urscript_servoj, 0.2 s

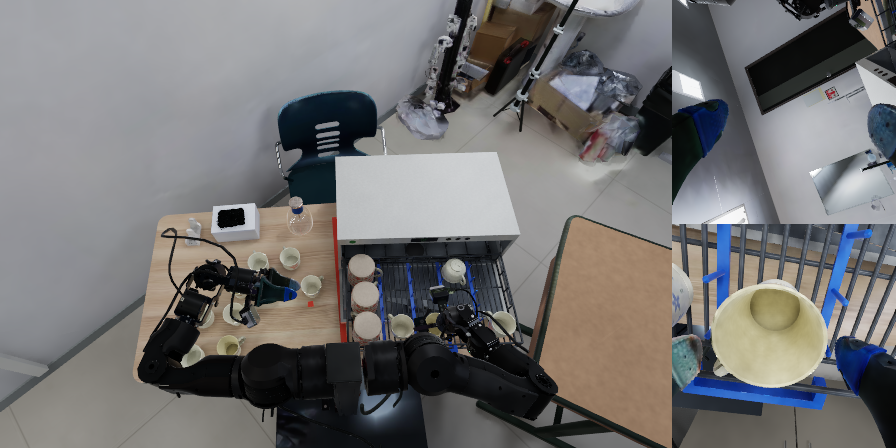R joints -54 68 22 122 66 -16 -58, 147 -266 147, 15 3 -99, 12 -99 -1, 84. L joints -54 -81 55 104 18 31 -80, 186 104 418, -21 -97 -12, 52 0 -85, 91. Camera -129 16 1263, 50 -2 -87, -7 -100 -2
servoj([-0.9499, 1.1856, 0.3828, 2.1331, 1.1447, -0.2852, -1.0105]) # right
rq_move(22) # right
servoj([-0.9471, -1.4160, 0.9665, 1.8135, 0.3098, 0.5418, -1.3880]) # left
rq_move(2) # left

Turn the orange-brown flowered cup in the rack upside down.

servoj([-0.9159, 1.2028, 0.3328, 2.1158, 1.1402, -0.2965, -0.9776]) # right
rq_move(24) # right
rq_move(0) # left
